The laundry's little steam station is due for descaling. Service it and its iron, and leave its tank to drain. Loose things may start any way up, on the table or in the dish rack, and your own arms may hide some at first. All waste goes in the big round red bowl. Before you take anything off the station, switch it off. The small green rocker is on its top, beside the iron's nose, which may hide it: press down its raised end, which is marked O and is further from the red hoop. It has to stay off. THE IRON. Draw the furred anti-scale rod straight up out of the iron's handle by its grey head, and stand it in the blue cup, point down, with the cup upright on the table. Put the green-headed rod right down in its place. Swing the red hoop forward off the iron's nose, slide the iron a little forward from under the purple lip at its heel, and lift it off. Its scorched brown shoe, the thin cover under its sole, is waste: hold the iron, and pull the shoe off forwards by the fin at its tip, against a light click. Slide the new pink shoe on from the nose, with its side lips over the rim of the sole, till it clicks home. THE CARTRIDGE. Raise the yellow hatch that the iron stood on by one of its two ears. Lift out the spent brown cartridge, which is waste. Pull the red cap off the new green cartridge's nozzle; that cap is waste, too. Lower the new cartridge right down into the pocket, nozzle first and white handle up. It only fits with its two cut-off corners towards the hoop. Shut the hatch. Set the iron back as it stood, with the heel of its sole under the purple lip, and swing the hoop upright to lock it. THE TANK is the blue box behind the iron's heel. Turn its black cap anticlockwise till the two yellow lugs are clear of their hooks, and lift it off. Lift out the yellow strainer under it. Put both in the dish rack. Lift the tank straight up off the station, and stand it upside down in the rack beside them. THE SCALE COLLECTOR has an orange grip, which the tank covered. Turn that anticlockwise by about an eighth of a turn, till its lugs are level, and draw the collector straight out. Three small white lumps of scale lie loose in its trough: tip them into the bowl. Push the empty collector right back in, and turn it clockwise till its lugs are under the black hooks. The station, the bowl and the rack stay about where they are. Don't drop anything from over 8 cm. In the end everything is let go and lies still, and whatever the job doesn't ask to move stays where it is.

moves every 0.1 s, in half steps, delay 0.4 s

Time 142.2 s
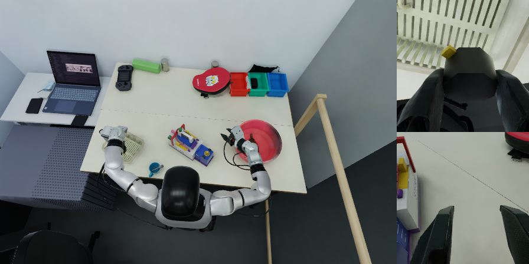C562 R540734380437534570574499567038e572712302 L409747358500600499597500476038e424697321

L506554499
L510560502
L510558504
L505554505
L501542504
L501532504
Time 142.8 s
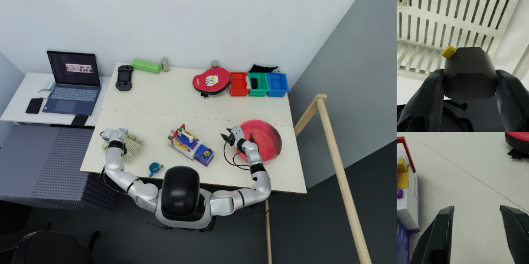C562 R540734380437534570574499567038e572712302 L409754357499600499597501477038e424700321

L500516502
L500508500
hold
hold
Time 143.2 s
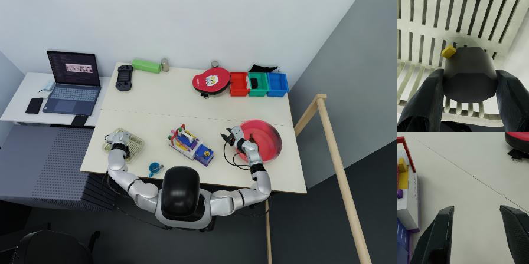C562 R540734380437534570574499567038e572712302 L410763358500600499597500476038e425705322

L501502496
hold
hold
hold
